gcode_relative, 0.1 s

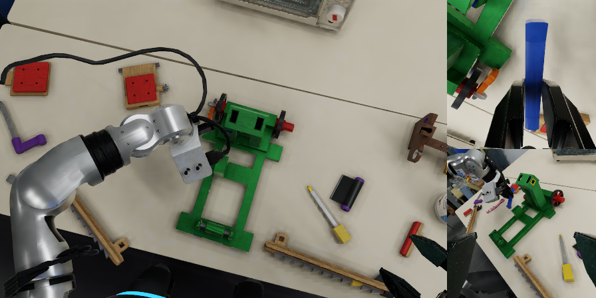R 205 -273 218, 53 81 -25, 68 -58 -46, 81. L 349 79 59, 19 1 -98, -55 83 -10, 13. Camera 143 -40 808, 25 6 -97, 23 -97 0

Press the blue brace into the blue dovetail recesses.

T1 G91 G1 X0.0 Y0.0 Z0.0 A0.0 B0.0 C0.0 S81.7
T2 G91 G1 X0.6 Y-3.5 Z0.6 A0.9 B-1.6 C-3.5 S0.0
